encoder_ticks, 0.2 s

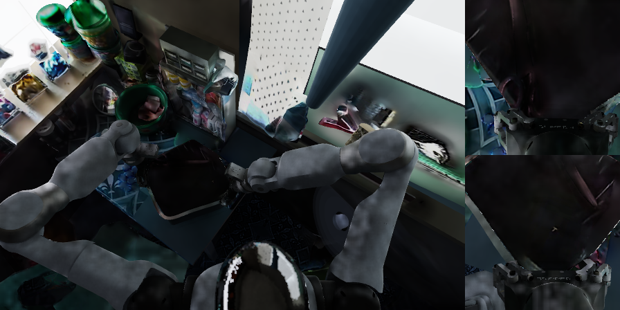R joints -134 -74 79 113 111 -23 10, 379 89 132, 15 45 -88, 95 -32 0, 95. L joints 124 26 -68 -97 -24 17 66, 437 357 138, -1 -8 -100, -99 12 0, 99. Camera -3 34 1269, 42 1 -91, 0 -100 -1
519,1207,2951,3331,3313,1788,2165,95,3462,2349,1277,950,1777,2243,2800,99

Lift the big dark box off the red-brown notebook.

521,1198,2976,3338,3312,1806,2171,93,3443,2321,1281,913,1783,2247,2807,93
